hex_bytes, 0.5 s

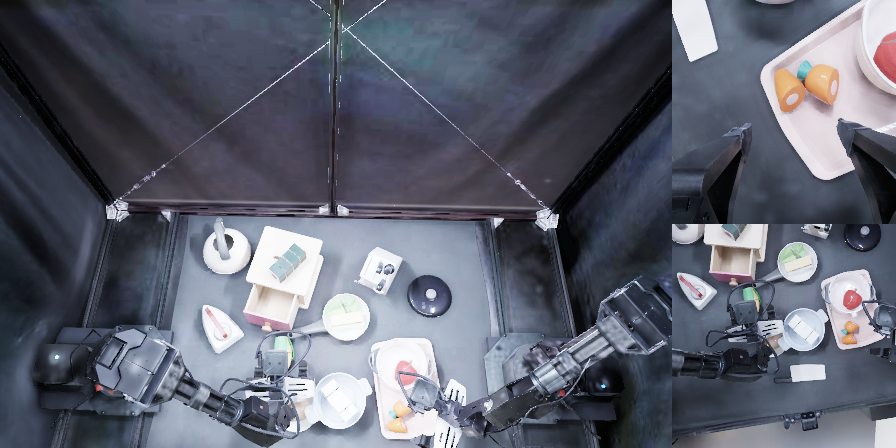R 199 1163 106, -49 87 2, 38 20 90, 67. L -98 1205 247, 4 62 78, -100 8 -2, 65. Camera 1242, 2 89 45, 100 -2 0

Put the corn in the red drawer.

80080080080080080001D8198008A480080080003A
